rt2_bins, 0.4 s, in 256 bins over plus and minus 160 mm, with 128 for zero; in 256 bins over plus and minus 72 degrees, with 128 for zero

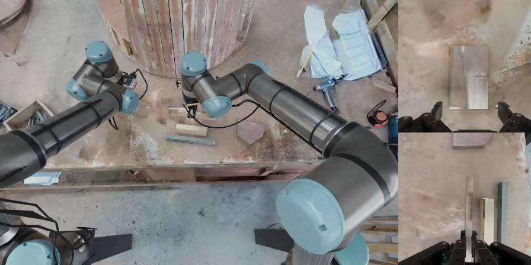R 507 -12 115, 0 1 -100, -99 16 0, 10. L 609 286 49, 0 0 -100, -94 35 0, 88. Camera 78 0 985, 36 -3 -93, -4 -100 2

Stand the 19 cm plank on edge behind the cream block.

0 128 128 98 128 128 128 254 128 128 107 128 128 128 0
